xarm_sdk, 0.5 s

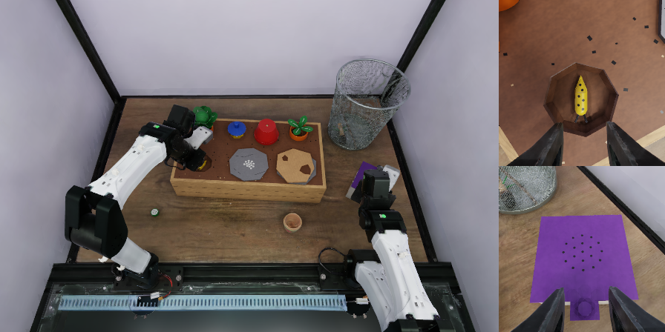R 234 -378 141, 67 -42 -61, -53 -85 0, 30. L 329 169 156, 31 -21 -93, -56 -83 0, 30. Camera -177 4 938, 53 0 -85, -1 -100 0
right.set_servo_cartesian([233.6, -377.6, 140.8, 179.8, -52.2, -32.0])
right.set_gripper_position(273)
left.set_servo_cartesian([328.6, 169.5, 156.2, 179.9, -21.7, -34.0])
left.set_gripper_position(273)

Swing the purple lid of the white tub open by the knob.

right.set_servo_cartesian([232.1, -375.0, 114.0, 179.3, -51.9, -31.0])
left.set_servo_cartesian([343.7, 164.6, 139.7, 181.1, -26.0, -33.9])
left.set_gripper_position(277)
